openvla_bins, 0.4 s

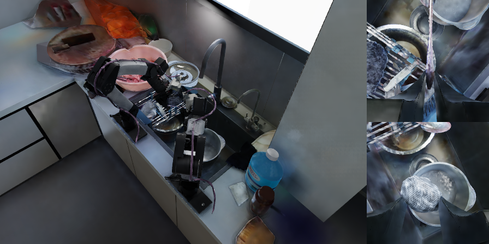R 38 10 1321, -16 -12 98, 97 -22 13, 50. L -86 -88 1424, 57 69 45, -21 65 -73, 12. Camera 1328, 0 -62 -78

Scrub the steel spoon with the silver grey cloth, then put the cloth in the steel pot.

148 111 139 156 129 158 22 150 162 136 121 136 137 0
